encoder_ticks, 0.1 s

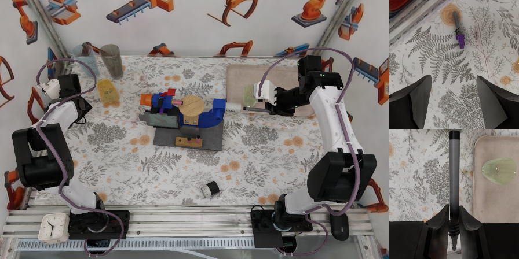R joints -4 86 82 -69 -32 -88, 323 -269 209, 28 51 -82, 96 -10 26, 12. L joints 11 95 59 -18 -27 -32, 372 440 90, 42 54 -73, 80 -60 2, 62. Camera -172 7 954, 49 -2 -87, -1 -100 2
2005,3030,2985,1258,1688,1045,12,2172,3125,2722,1841,1739,1681,62

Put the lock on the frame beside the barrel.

2005,3030,2985,1258,1688,1045,0,2162,3194,2776,1846,1685,1617,63
